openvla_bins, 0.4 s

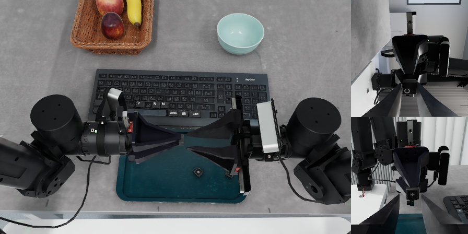R 33 42 510, -100 -1 3, 2 -86 50, 24. L -4 38 510, 100 1 2, 2 -48 -88, 14. Camera 623, 0 -48 -87

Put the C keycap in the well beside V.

138 132 133 116 164 122 66 111 116 145 167 113 165 21
